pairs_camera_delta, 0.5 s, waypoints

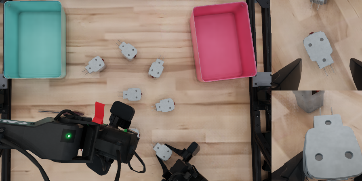R 94 208 671, -65 -50 58, 65 -76 6, 42. L -40 137 573, 36 26 90, -42 90 -9, 50. Camera 700, 2 -4 -100

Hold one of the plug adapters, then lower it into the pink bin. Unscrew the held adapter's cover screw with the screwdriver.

R: position x=+0 y=+0 z=+0 rotation rx=-0.2 ry=-0.1 rz=+0.0 grip=-7 | L: position x=+100 y=+40 z=+1 rotation rx=-5.0 ry=+14.0 rz=+9.9 grip=+8
